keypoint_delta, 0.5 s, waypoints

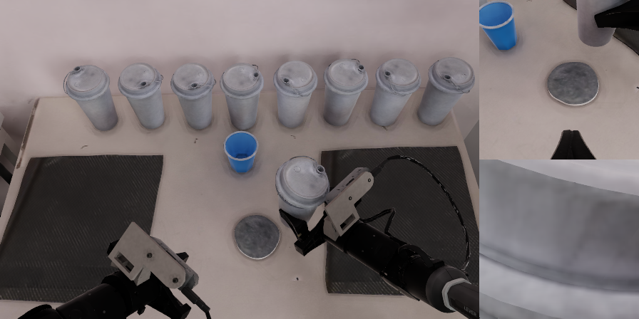R 85 726 343, -64 36 68, 73 1 68, 69. L -109 645 212, 52 63 57, 74 0 -67, 0. Camera 848, -3 86 52, 100 3 0

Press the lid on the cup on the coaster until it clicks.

R456514498488503460457504475 L534488541505505487504509487
